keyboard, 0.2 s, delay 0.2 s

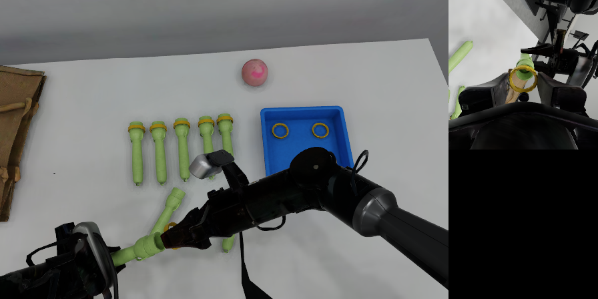R -67 519 81, -85 46 -24, -33 -84 -43, 39. L -175 573 46, 43 84 33, -37 -17 91, 22. Camera 747, 0 92 39, 100 0 0

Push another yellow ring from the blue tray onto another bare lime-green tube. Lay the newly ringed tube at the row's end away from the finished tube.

R> x39 L> x22
